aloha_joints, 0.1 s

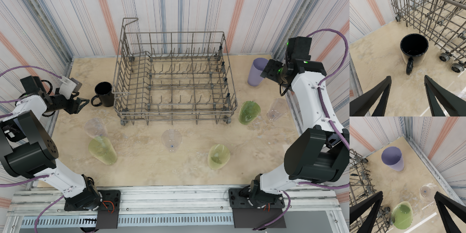R joints -10 90 83 -46 9 20, 404 -408 226, 56 -26 -78, -52 -85 -9, 91. L joints 28 98 63 -27 42 55, 394 389 124, 63 -42 -65, -59 -80 -6, 59. Camera -113 -6 845, 49 0 -87, -1 -100 -1
[0.487, 1.712, 1.105, -0.468, 0.742, 0.956, 0.65, -0.172, 1.562, 1.447, -0.797, 0.152, 0.342, 1.00]

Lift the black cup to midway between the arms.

[0.566, 1.844, 1.244, -0.724, 0.886, 1.266, 0.64, -0.172, 1.562, 1.447, -0.797, 0.152, 0.342, 1.00]
